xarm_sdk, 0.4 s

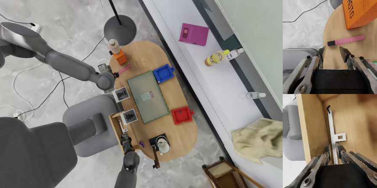R 146 -173 -84, -22 35 -91, 97 -4 -25, 23. L 284 322 63, 2 37 -93, 100 -2 1, 46. Camera 411 54 841, 2 6 -100, 93 -37 0
right.set_servo_cartesian([145.7, -172.9, -84.0, -164.5, -19.0, 82.4])
right.set_gripper_position(223)
left.set_servo_cartesian([283.6, 322.3, 62.6, 179.1, -22.0, 89.0])
left.set_gripper_position(441)

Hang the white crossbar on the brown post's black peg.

right.set_servo_cartesian([151.1, -173.8, -92.1, -167.4, -19.2, 83.4])
right.set_gripper_position(220)
left.set_servo_cartesian([283.6, 322.2, 62.5, 179.1, -22.0, 89.1])
left.set_gripper_position(444)
